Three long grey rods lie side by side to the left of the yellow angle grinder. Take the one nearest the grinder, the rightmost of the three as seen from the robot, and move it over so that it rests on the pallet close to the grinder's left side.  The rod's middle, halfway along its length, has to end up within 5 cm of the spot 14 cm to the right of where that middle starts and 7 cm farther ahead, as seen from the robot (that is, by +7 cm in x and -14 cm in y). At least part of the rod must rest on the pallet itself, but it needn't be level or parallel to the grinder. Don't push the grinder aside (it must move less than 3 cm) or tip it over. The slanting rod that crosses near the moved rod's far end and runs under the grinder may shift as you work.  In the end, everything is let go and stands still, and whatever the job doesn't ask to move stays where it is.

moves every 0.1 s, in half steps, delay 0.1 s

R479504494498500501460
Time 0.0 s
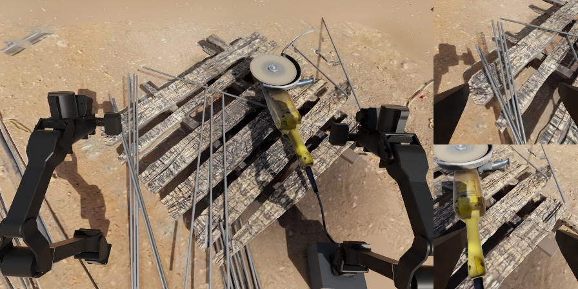C558 R605668369502564577600501496086 L408665379505562578600500494086

R461506488494500500460
R430514481489498499463
R411518474485500500485
R391522469484500501505
R384524465482500501500
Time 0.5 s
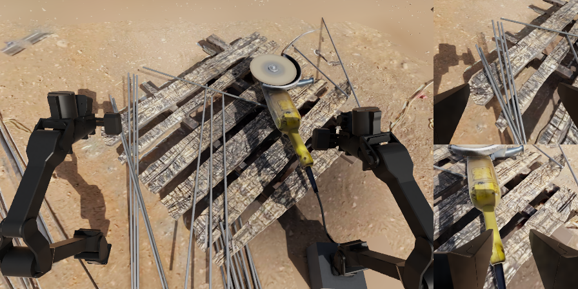C558 R589672364502570571600500497035 L408665379505562578600500494086

R380528466481498499500
R378530467481498499500
R378534469481500499500
R378536469482500501500
R381540470482498501500
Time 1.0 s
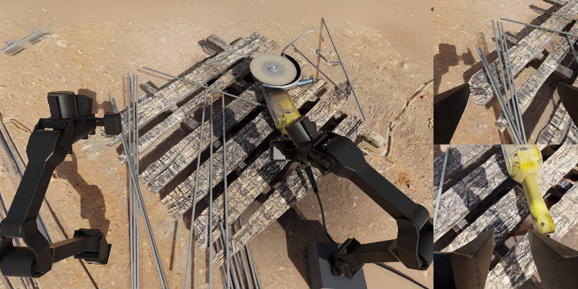C558 R558679356502581558600499499033 L408665379505562578600500494086

R381542472482498501500
R383550476481498499500
R383552476481498499500
R386562479481500499500
R389566485482500501500
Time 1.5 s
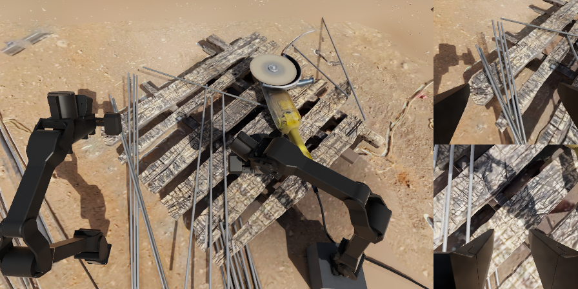C558 R526694348502590543600498501033 L408665379505562578600500494086

R400580492482498501500
R407588496482498501500
R433590505485500500500
R453584512490500501500
R475564514
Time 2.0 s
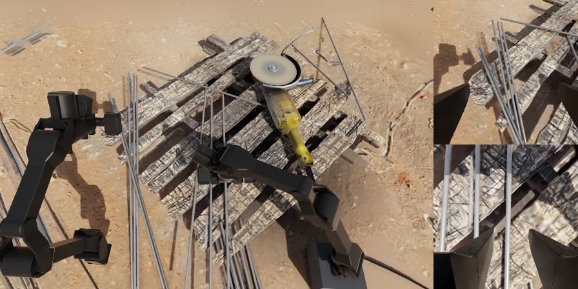C558 R507714347502595531600498501033 L408665379505562578600500494086

R487548512
R496530507
R500520506
R499508502
hold
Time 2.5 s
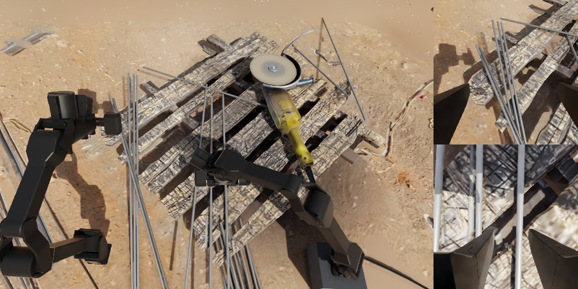C558 R505724349501596529600498501033 L408665379505562578600500494086

hold
hold
R505506509500500500486
R509512516500502500486
R512526519
R510538520500504500500
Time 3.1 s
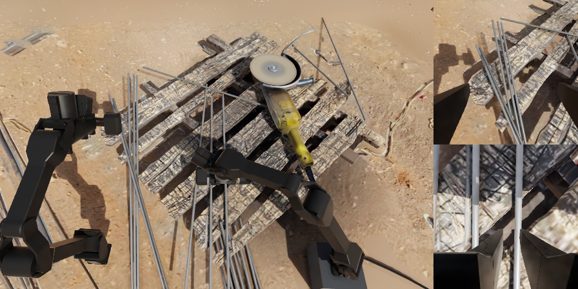C558 R506725352501596529600498500018 L408665379505562578600500494086

R506538513
R504532507
R502524501
R500516500
R500508500
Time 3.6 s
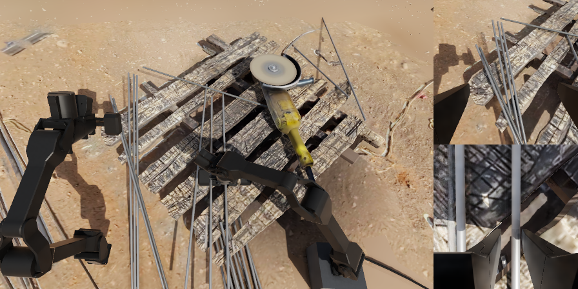C558 R507734354502596529600498499020 L408665379505562578600500494086

R500506500
hold
hold
hold
hold
R500500500500500500480
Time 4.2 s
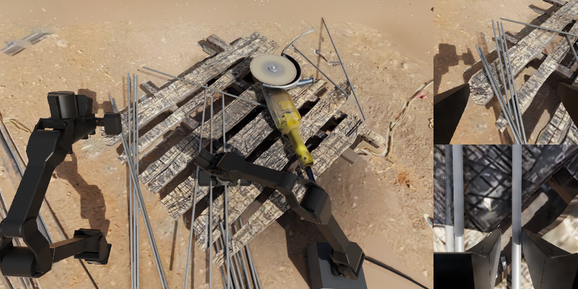C558 R507734354502596529600498499020 L408665379505562578600500494086

R500500500500500500480
R498498501500500500493
R500500500500500500494
R500498500500500500494
hold
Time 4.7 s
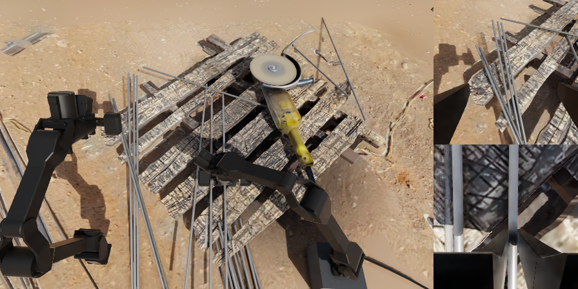C558 R508734354502596529600498499006 L408665379505562578600500494086

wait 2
R499496498
R498492494
R501494481
R499494469
R496496459
R496496459498500501494
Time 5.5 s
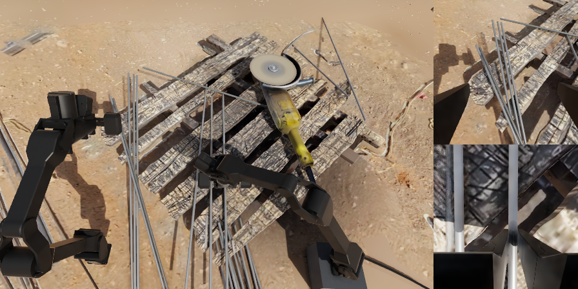C558 R508733350503595530600497499006 L408665379505562578600500494086

R501492466
R502486472
R506476484
R507468494
R510466499
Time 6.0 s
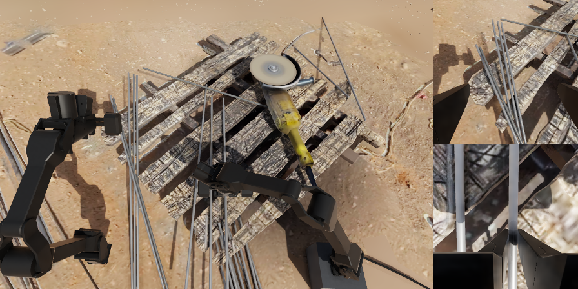C558 R508731342503596528600497499006 L408665379505562578600500494086

R512466505
R510472505
R507480504
R505488503
R501494502
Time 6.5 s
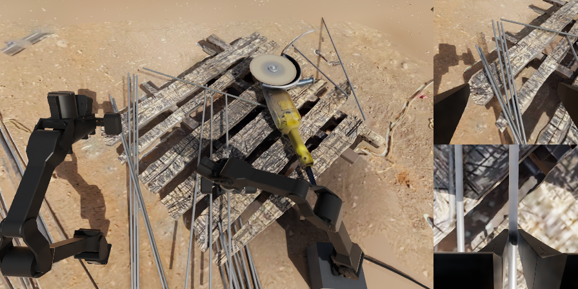C558 R510725343503596528600497499006 L408665379505562578600500494086

R501496502
R501496502
R501496502
R498496501
hold
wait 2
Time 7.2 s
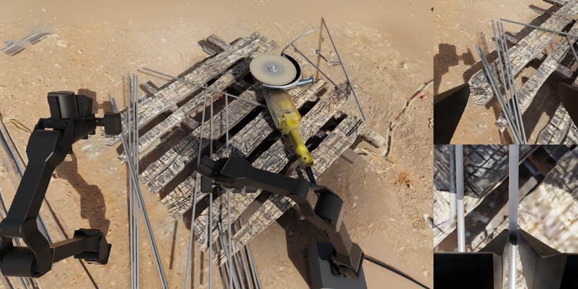C558 R510724343503596528600498499006 L408665379505562578600500494086

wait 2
R510498507502500499494
R518496511
R533494528502496499494
R543492540501494498494
R553494553501494498494
R558496562501494498494
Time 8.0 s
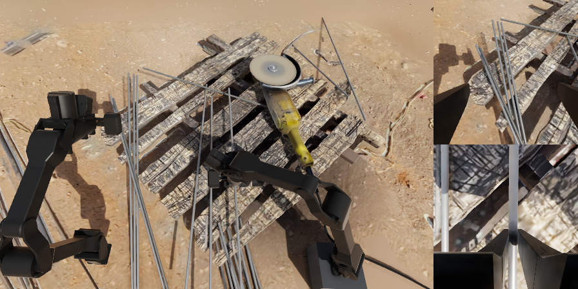C558 R518723350503596530600497502006 L408665379505562578600500494086

R561500567501494498494
R560500570501494498494
R558510569499492498494
R556514569501492498494
R547524559
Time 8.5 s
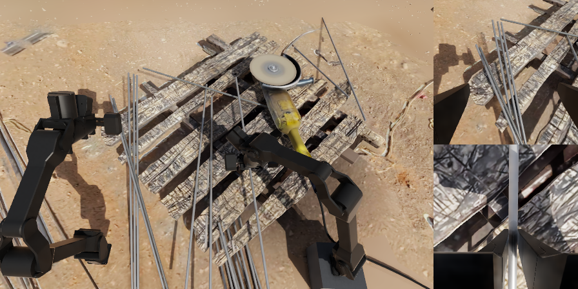C558 R532723367502595530600495507006 L408665379505562578600500494086

R537532549
R521534529
R513534517
R506528507
R502524501
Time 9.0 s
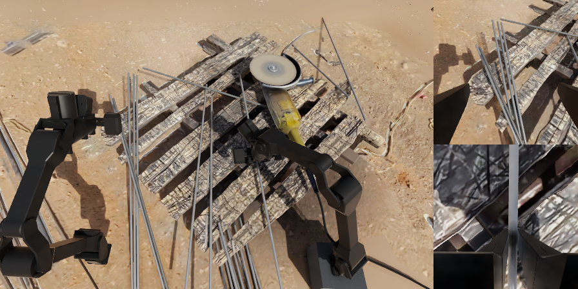C558 R539730376502595531600495509006 L408665379505562578600500494086

R501516502
R500512500
R500508500
R500506500
hold
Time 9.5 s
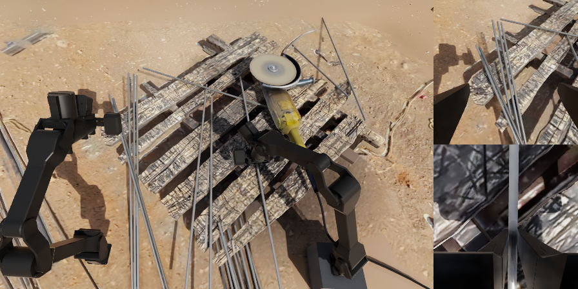C558 R540733376502595531600495508006 L408665379505562578600500494086

R501504498
hold
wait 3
R500504500
R500506500
R498510501
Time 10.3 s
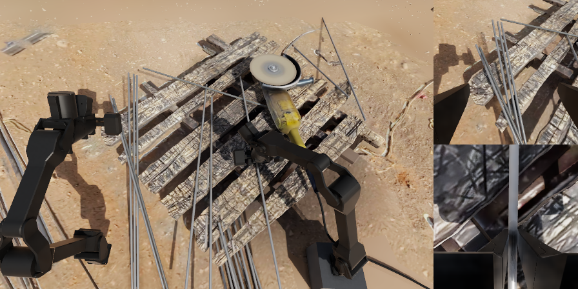C558 R540734376502595531600495508006 L408665379505562578600500494086

R500514500
R500500500
R500500500
hold
hold
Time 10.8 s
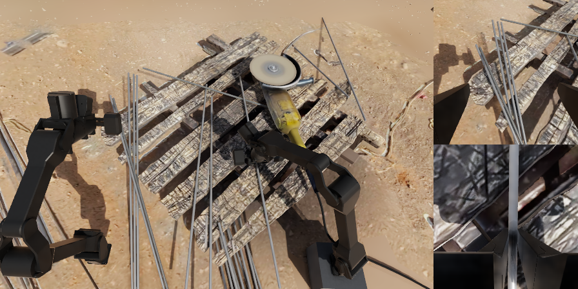C558 R539734376502595531600495508006 L408665379505562578600500494086

hold
R500502500500500500524
R499504498500500500524
R500502500500500500520
hold
hold
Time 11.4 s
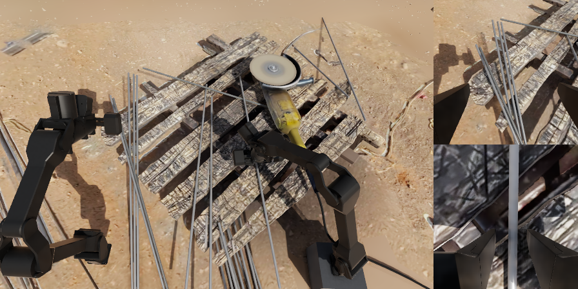C558 R539734376502595531600495508030 L408665379505562578600500494086

hold
R501492496
R500482492
R500456485
R500436479
R500414471
R499404467
